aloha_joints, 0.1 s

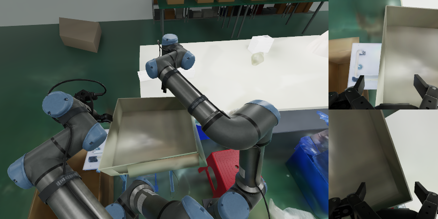R joints -59 -111 -58 -96 90 -36, 634 -34 340, 7 4 -100, 92 -40 5, 88. L joints -45 -53 -111 -85 70 39, 369 317 374, 47 0 -88, 2 -100 1, 87. Camera -96 35 940, 67 -4 -74, -8 -100 -2
[-0.784, -0.921, -1.946, -1.483, 1.229, 0.684, 0.99, -1.032, -1.943, -1.016, -1.674, 1.578, -0.635, 1.00]

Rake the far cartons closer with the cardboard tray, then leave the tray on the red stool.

[-0.784, -0.921, -1.946, -1.483, 1.229, 0.684, 0.99, -0.987, -2.141, -0.828, -1.745, 1.603, -0.808, 1.00]
